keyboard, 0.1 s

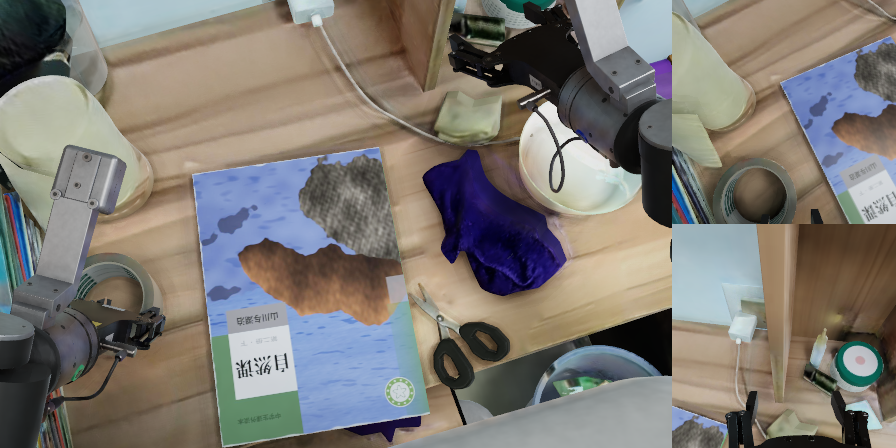R 149 670 425, -36 56 75, 90 0 43, 70. L -198 771 183, 9 92 38, 97 0 -24, 40. Camera 865, 0 94 33, 100 0 0

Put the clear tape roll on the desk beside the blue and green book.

L> x1
